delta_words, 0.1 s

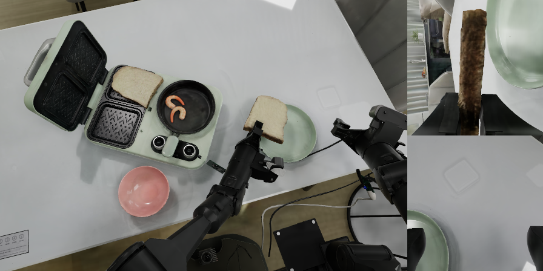R 378 626 226, 17 72 67, 93 10 -35, 83. L 138 666 242, 43 31 85, -14 95 -28, 12. Camera 762, 0 95 32, 100 0 0

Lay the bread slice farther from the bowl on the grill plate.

R right 0 open 1 L right 2 up 21 away 3 tipaway 4 cw 1 close 12
